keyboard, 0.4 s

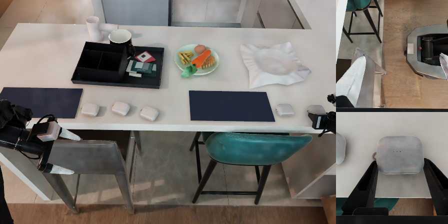R 564 726 555, -1 57 82, 100 -1 2, 59. L -256 657 350, 83 56 2, 2 0 -100, 100. Camera 751, 2 79 61, 100 -2 0

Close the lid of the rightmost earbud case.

R> d1 f7 x40
